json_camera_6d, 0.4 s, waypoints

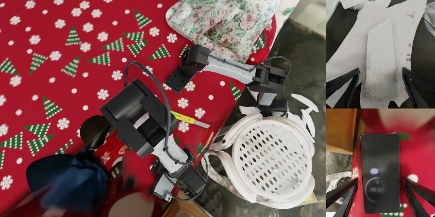R 20 269 716, -17 54 83, -90 -42 9, 98. L 639 49 1079, 55 37 75, -31 92 -22, 93. Camera 1110, 0 -24 -97
{"right": {"position": [0.020, 0.269, 0.716], "rotation": [-0.399, 0.728, -0.557, -0.901, -0.424, 0.092], "gripper": 0.098}, "left": {"position": [0.639, 0.049, 1.079], "rotation": [0.772, 0.109, -0.627, -0.313, 0.923, -0.224], "gripper": 0.093}}

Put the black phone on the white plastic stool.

{"right": {"position": [0.018, 0.269, 0.724], "rotation": [-0.389, 0.736, -0.554, -0.907, -0.411, 0.092], "gripper": 0.055}, "left": {"position": [0.669, 0.046, 1.040], "rotation": [0.733, 0.088, -0.674, -0.312, 0.924, -0.219], "gripper": 0.093}}
